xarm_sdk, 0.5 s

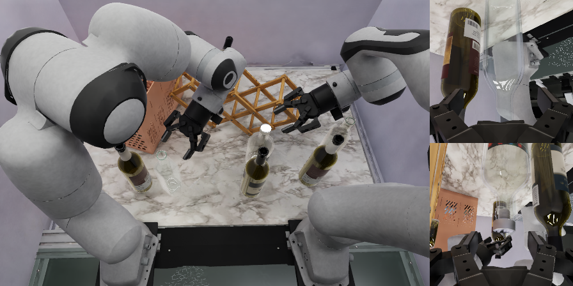R 300 -179 257, -18 83 -53, -97 -24 -3, 60. L 232 147 209, -63 57 -53, -67 -74 -1, 85. Camera -165 40 935, 50 -2 -87, -2 -100 1
right.set_servo_cartesian([299.5, -178.8, 256.5, -176.7, 57.6, -73.6])
right.set_gripper_position(596)
left.set_servo_cartesian([231.7, 147.3, 209.1, -179.4, 58.0, -41.7])
left.set_gripper_position(849)

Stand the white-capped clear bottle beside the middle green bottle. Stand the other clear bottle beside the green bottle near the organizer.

right.set_servo_cartesian([300.0, -186.7, 257.8, -180.7, 56.7, -76.9])
left.set_servo_cartesian([232.5, 139.9, 206.2, -179.8, 59.6, -42.0])
left.set_gripper_position(850)
